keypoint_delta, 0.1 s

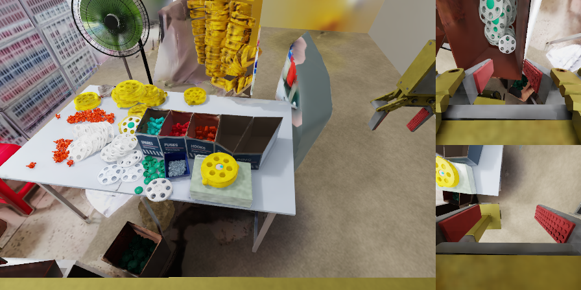R 424 354 366, -1 100 -1, 100 1 -4, 83. L -729 801 134, -11 99 -2, -18 0 98, 51. Base. Camera 831, 0 75 66, 100 -1 0

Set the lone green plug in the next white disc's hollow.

R500500500 L532485548504501505506500496 B500500500
